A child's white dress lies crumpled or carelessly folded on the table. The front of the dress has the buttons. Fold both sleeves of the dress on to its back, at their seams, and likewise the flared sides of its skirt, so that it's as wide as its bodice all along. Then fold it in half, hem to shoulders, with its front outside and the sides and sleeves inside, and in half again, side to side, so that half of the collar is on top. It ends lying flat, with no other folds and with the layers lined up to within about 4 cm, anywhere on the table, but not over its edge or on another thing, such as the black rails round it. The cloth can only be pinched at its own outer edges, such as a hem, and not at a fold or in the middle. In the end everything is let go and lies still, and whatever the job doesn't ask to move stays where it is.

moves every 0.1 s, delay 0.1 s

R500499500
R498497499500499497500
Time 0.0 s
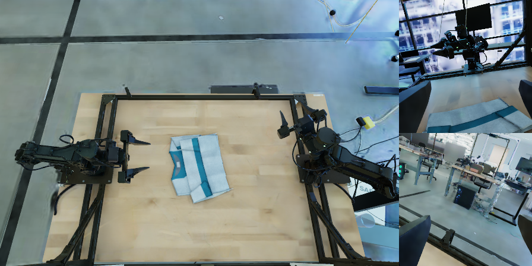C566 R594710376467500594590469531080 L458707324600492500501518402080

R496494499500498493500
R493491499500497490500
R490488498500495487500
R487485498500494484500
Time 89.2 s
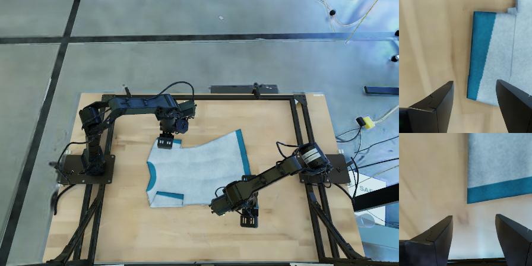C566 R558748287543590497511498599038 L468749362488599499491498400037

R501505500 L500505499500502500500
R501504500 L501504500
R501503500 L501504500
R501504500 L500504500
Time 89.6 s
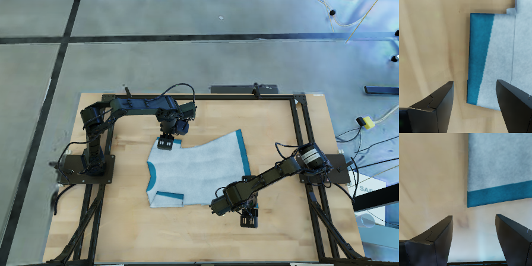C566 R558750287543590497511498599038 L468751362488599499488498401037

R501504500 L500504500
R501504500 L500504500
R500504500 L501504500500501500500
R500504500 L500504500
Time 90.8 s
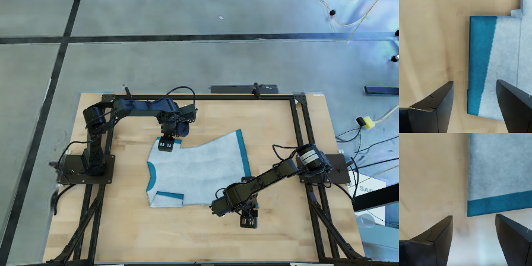C566 R559754287543590497511498599038 L468755362488599499487498401037

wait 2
R500502500 L500502500
R500504500 L499504500
R500505500 L499505500
R500504500 L500504500
R500504500 L500504500
R500504500 L500504500
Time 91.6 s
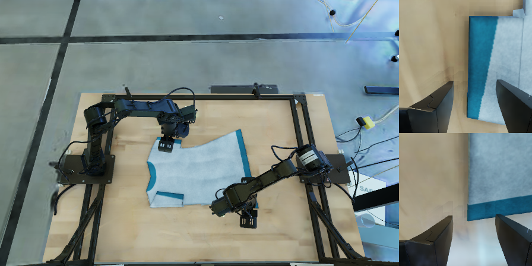C566 R559756287544590497511498599038 L468756362488599499487498401037

R500504500 L500504500
R501504500 L500503500501501500500
R500504500 L500503500
R500504500500500499500 L500504500
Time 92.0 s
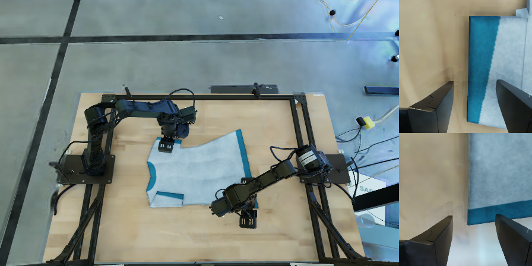C566 R559757287544590497511498599038 L468758361488599500486498401037

R500504500 L500504500
R500504501 L499504500
R501503500 L500504500
R500502500499500500462 L500502500500500500462
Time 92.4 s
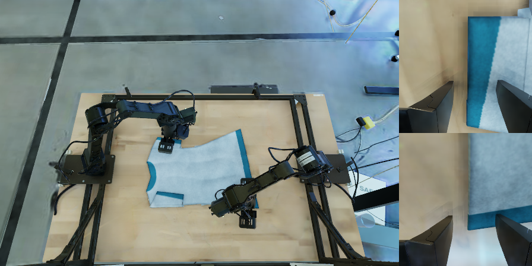C566 R559759287544590497511498599038 L468759361488599500486498401037

R500501500499500500462 L500501500500500500462
R500500500500500500476 L500501501500500500475
R500500500500500500490 L500501499499500500489
R500500501500500500490 L500501500500500500489
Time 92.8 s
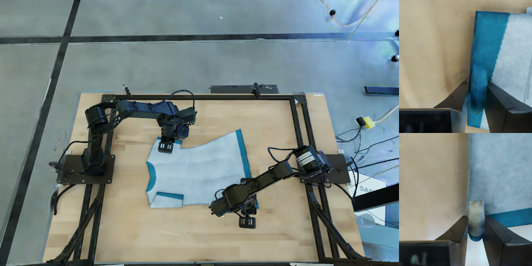C566 R559759287544590497511498599012 L468759362488599501486499401012

R501500501500499500490 L500501500500500500489
hold
hold
hold
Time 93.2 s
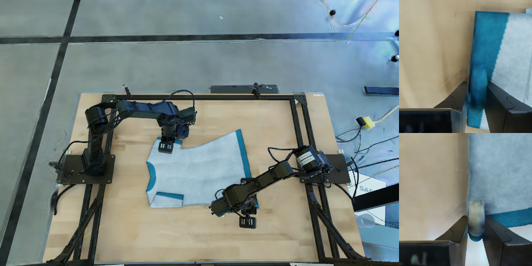C566 R559759287544590497511498599012 L468759362488599501486499401012

hold
R502499505500498500490 L496499498500498501490
R504499511500495500490 L492500496500495501490
R505499514500494500490 L489500495500494500490
R505500514500494500490 L489499494500494500490
R506500514500494500490 L489499495500494500490
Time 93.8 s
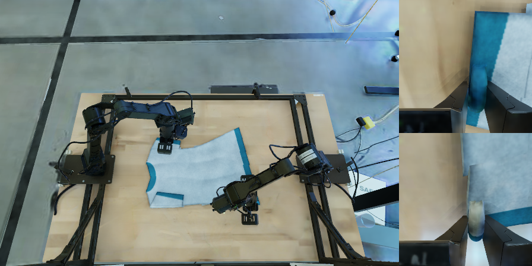C566 R561759291545589499505499600012 L466759361489599501492500400012

R506500515500494500490 L490499495500494500490
R505499513500495500490 L491499495500494500490
R504499513500495500490 L493499495500495500490
R504499514500494500490 L492499495500494500490
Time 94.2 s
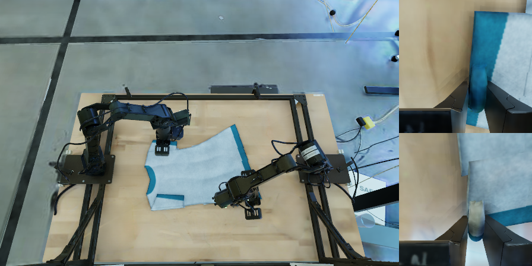C566 R563758296545589502497499600012 L462759358488599500500500400012

R504500515500494500490 L491499494500494500490
R504500515500494500490 L491499493500494500490
R504500514500494500490 L493498494500494499490
R504500514500494500490 L492498494500494499490
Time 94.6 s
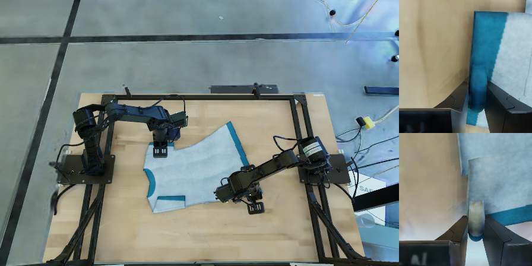C566 R564758302545589505489500599012 L458759356488599499508500400012

R504500514501494500490 L493498495500495499490
R503499514500494500490 L493499494500494500490
R503500515500494500490 L494499494500494500490
R502500516500494500490 L494499493500494500490
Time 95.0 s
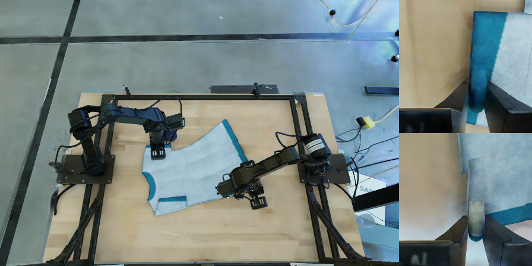C566 R566758308544589509481500598012 L455759353487599498515500401012

R502501515500494500490 L493499493500494499490
R502500515500494500490 L493499493500494499490
R502500515500494500490 L494499494500494499490
R502500514500495500490 L495499494500495500490
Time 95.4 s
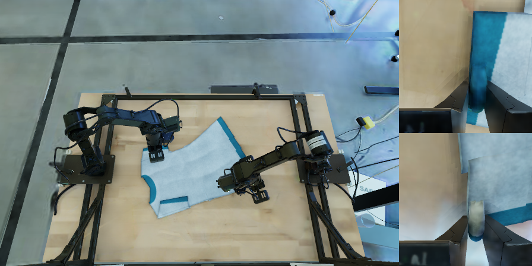C566 R566758314543589512473500596012 L452759351488599497524500403012

R501500514500495500490 L495499494500494500490
R500500515500494500490 L495499493501494499490
R500500516500494500490 L495499493501494499490
R500500516500494500490 L495499493500494500490
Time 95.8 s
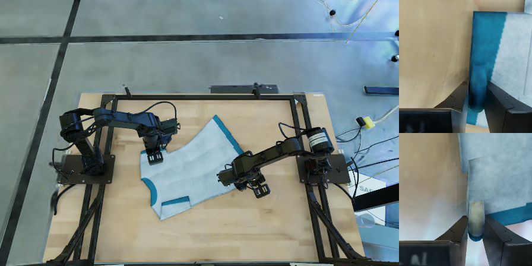C566 R567758319542589515465501594012 L450759348488599497531501405012

R500501515500494500490 L495499493500494500490
R501500515500494500490 L495499493500494499490
R500500515500494500490 L495499492500494499490
R499500515500495500490 L495499492500494500490
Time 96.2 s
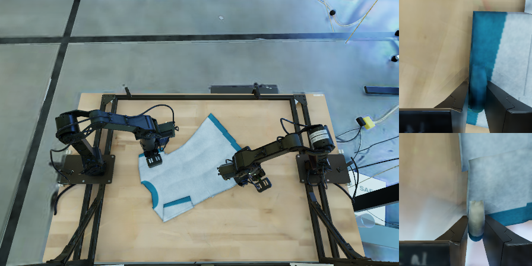C566 R567758325541590518458501591012 L447759345488599496539501408012

R499500515500494500490 L497499493500494499490
R498500515500494501490 L497499492500494499490
R498500515500494500490 L497499492500495499490
R498500515500494500490 L496499493500495500490
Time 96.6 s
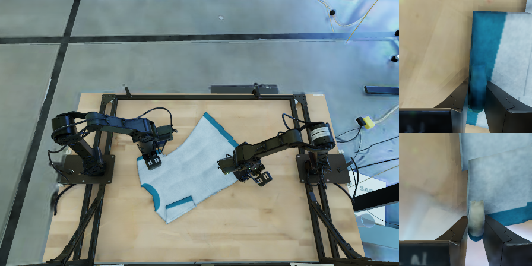C566 R566758331539590521450501587012 L446759342489599495546501411012

R498500515500494500490 L496500493500494500490
R499500515500494500490 L497500492500494499490
R499500509500497500490 L498499495500496499490
R498500510500497500490 L498499495500497500490
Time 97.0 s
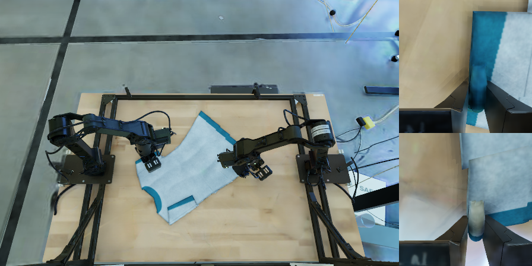C566 R566758337537590523444502583012 L444759339489599495553501415012

R497500512500496500490 L498499493500495500490
R496499515500494500490 L498499492500494500490
R496499515500494500490 L498499492501494499490
R496499515500494500490 L498499492501494499490
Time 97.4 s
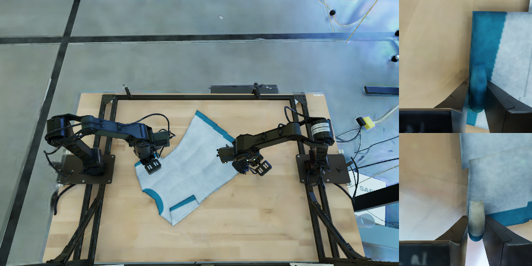C566 R565758342536590525439502579012 L443759336489599495558502419012

R496500515500494500490 L498499492500494499490
R496500515500494501490 L498499492500494500490
R497500509500497501490 L499499495500497500490
R497499509501497500490 L500499495500497499490
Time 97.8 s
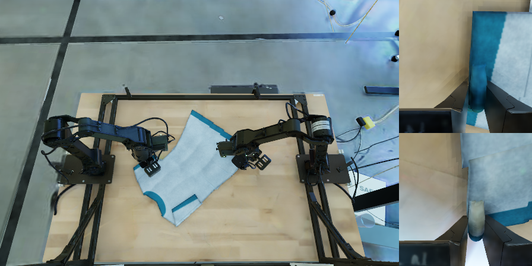C566 R563758347533590528433502574012 L442759333489599494564503423012

R496499512501495500490 L499499494500495499490
R495500515500494500490 L500499492500494499490
R494500514500494500490 L499500492500494500490
R494500514500495500490 L499500492500494500490
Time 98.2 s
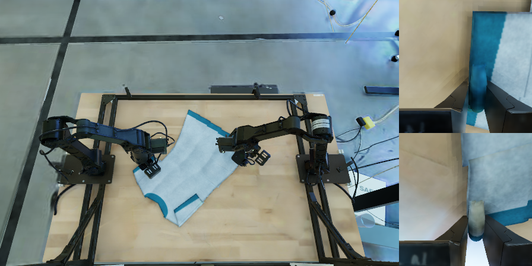C566 R562758352531590530428502570012 L442759331490599494569503428012

R494500514500494500490 L500499492500494499490
R494500514500494500490 L499499492500494500490
R496500510500496500490 L499499495500496500490
R495499509500497500490 L500499495500496499490
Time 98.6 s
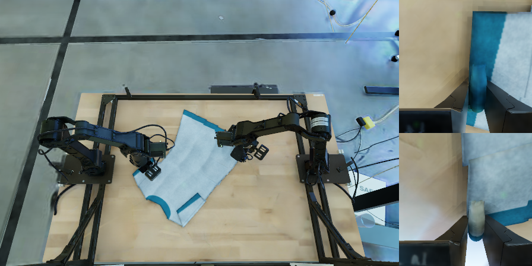C566 R559758357529590532423502564012 L441759328490599494574503433012

R494499511500495500490 L501499493500495499490
R493500513500494500490 L501499492500495500490
R494500514500494499490 L501499492500494500490
R492500514500495500490 L502499492500494499490
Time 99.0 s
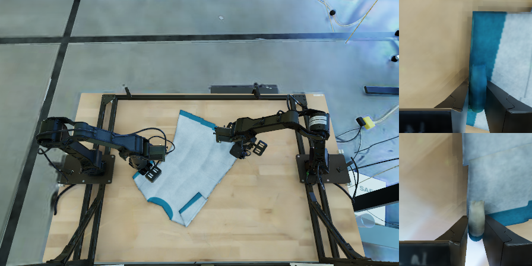C566 R557758361527590533419503559012 L441759325491599493578503438012

R493499514500495500490 L501500492500494499490
R493499514500494500490 L501499492500494499490
R495500509500496500490 L500499495500496500490
R495500508500496500490 L501499495500496500490
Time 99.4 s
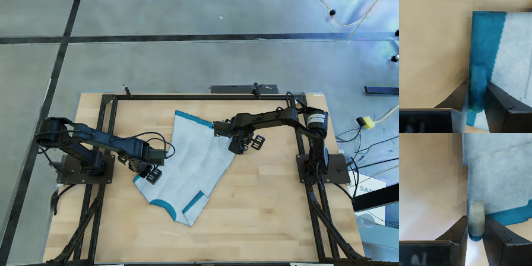C566 R554758367524590535415503552012 L441759322492599493583503444012

R493500510500495500490 L501499494500496500490
R491500513500495500490 L502499492500495499490
R491499513500494500490 L503499492500494499490
R491499513500494500490 L503499492500494499490
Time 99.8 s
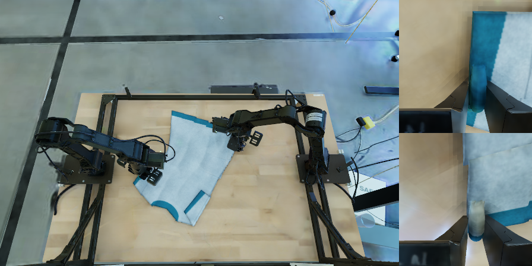C566 R552758371522591536412503547012 L442759320492599493586503449012

R491500513500494500490 L503499493500494500490
R491500513500495500490 L502499493500494500490
R494500508500496500490 L502499495500496499490
R494500508500496500490 L503499495500496499490
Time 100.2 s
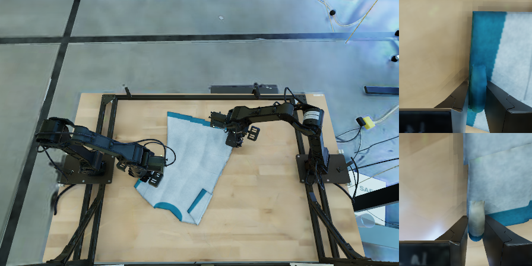C566 R548758375519591537408503540012 L442759317492599493590504457012

R492500509500495500490 L503499494500495500490
R489499511500495500490 L503499492500495500490
R489499512500494500490 L504499493500494499490
R490500512500494500490 L504499493500494500490
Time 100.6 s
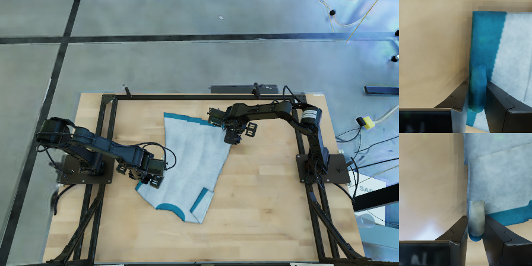C566 R545758379517591538406503534012 L443759314493599493592504462012

R490500512500494500490 L504499493500494500490
R490499511500495500490 L504499492500494500490
R493499507500497500490 L502499495500496500490
R492500507500496500490 L503498496500496500490
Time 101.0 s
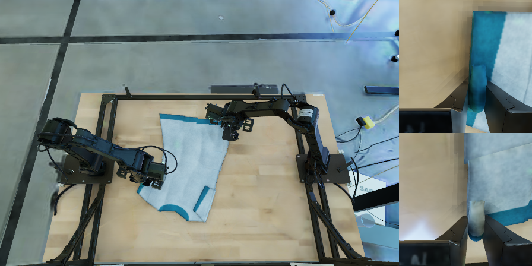C566 R541757383514591539404503527012 L444759312493600493595504470012

R490499509500495499490 L505498495500495500490
R489499510500494498490 L505498494500494501490
R489498510500494499490 L505498493500494501490
R489499510500495499490 L505498493500494501490
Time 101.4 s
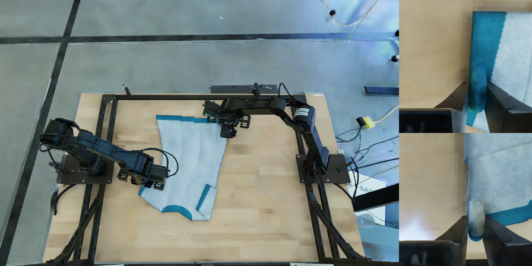C566 R538757387512591540402505520012 L446759310493599493597505476012

R490499509501495499490 L505498493500495500490
R492493505504496496490 L506492496499497503490
R495489501507497492490 L506487498498499506490
R494485500509498491490 L506484500497499508490
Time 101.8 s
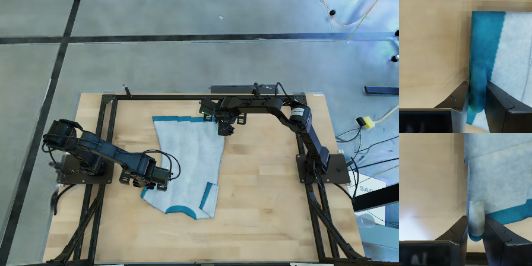C566 R534756390513589544401507514012 L448757308490599492598508482012

R497491499506499494490 L503490500498499505490
R496492500505498495490 L505491499499499505490
R494491500505497493490 L508489499499499507490
R491488500506495492490 L510486499498498508490
